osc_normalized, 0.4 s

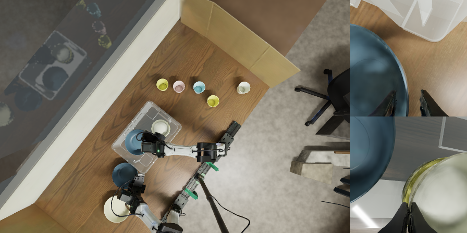R 389 -47 104, 37 -15 -92, 11 -97 20, 4. L 317 238 72, 38 -36 -85, -88 -43 -21, 26. Camera 307 -146 1443, 5 -6 -100, -79 -61 0

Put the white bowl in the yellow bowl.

[0.001, -0.002, -0.005, 0.003, 0.008, -0.002, 1.00, -0.005, 0.002, -0.001, 0.000, 0.000, 0.000, 0.44]
